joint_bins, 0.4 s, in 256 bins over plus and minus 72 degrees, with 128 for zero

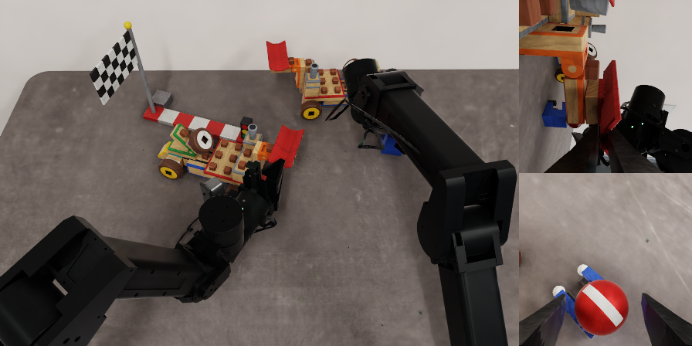R joints 9 143 131 -56 41 60, 572 -330 82, 36 -61 -70, -86 -52 1, 58. L joints -43 123 60 64 -9 -93, 439 -62 141, 84 -54 -1, 5 5 100, 6. Camera 19 -5 714, 58 -3 -81, -4 -100 0

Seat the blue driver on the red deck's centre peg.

128 128 127 129 128 128 136 128 128 128 128 128 128 0
